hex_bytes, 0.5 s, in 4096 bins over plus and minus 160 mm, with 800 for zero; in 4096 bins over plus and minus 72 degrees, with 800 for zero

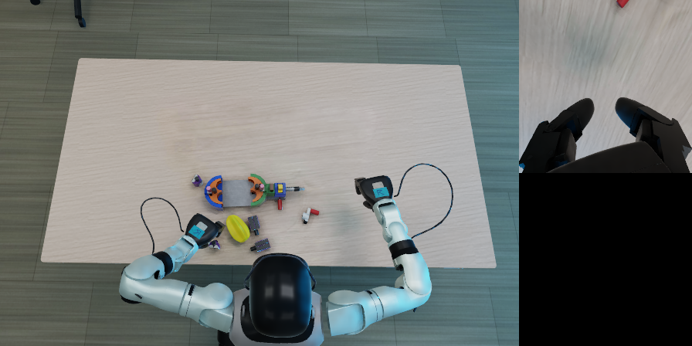R 329 1053 251, -1 100 1, -41 -2 91, 24, tips -11 66 126, -10 97 124, -47 42 56. L -137 1119 134, 11 99 -11, 73 -1 68, 27, tips 11 61 127, 11 96 129, 46 40 54. Camera 1200, 1 95 30, 100 -1 0

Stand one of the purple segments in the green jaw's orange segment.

800800800800800800B358008008008008008008008008008038047FF7FE7FA800A4A8027F4802800800800800800800
